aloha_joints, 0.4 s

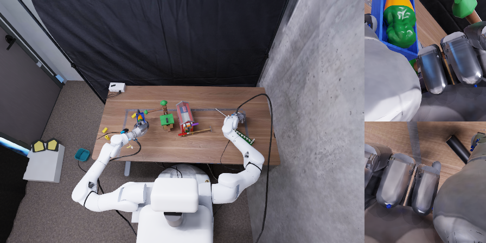R joints -13 -53 -65 -89 -36 -58 41, 605 -447 52, -17 -22 -96, -67 74 -5, 52, tips -63 -132 236, -60 -196 236, -28 -145 135, -6 -146 132, 13 -153 122. L joints 78 71 -7 -118 124 -18 24, 537 303 187, 93 25 -26, 27 -96 2, 54, tips -76 136 219, -78 204 220, -37 152 123, -16 154 122, 3 162 113. Camera -103 -32 1455, 46 2 -89, 1 -100 -2
[1.361, 1.231, -0.128, -2.058, 2.162, -0.312, 0.424, 0.57, -0.076, 0.136, 0.219, -0.078, 0.204, 0.220, -0.037, 0.152, 0.123, -0.016, 0.154, 0.122, 0.003, 0.162, 0.113, -0.228, -0.929, -1.138, -1.559, -0.636, -1.017, 0.709, 0.54, -0.063, -0.132, 0.236, -0.060, -0.196, 0.236, -0.028, -0.145, 0.135, -0.006, -0.146, 0.132, 0.013, -0.153, 0.122]

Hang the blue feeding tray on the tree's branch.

[1.273, 1.206, -0.082, -2.058, 2.179, -0.354, 0.456, 0.12, -0.076, 0.135, 0.219, -0.078, 0.204, 0.220, -0.037, 0.152, 0.123, -0.016, 0.154, 0.121, 0.003, 0.162, 0.113, -0.228, -0.929, -1.138, -1.559, -0.636, -1.017, 0.709, 0.54, -0.063, -0.132, 0.236, -0.061, -0.197, 0.236, -0.028, -0.145, 0.135, -0.006, -0.146, 0.132, 0.013, -0.153, 0.122]
